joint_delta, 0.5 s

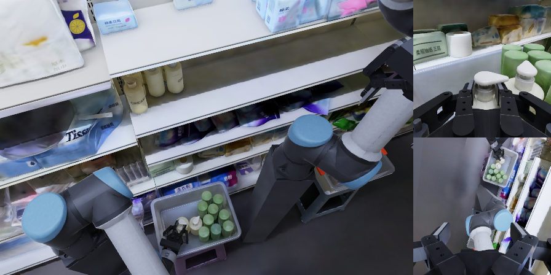R joints -132 -112 66 -40 -95 14, -196 -268 602, 10 -2 -99, 96 27 9, 85. L joints -274 30 97 -150 -40 -161, 58 65 -504, 77 -58 -26, -60 -80 0, 28. Camera -327 66 939, 49 -17 -85, -34 -94 0

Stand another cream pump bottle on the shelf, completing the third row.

L501466555477501501472
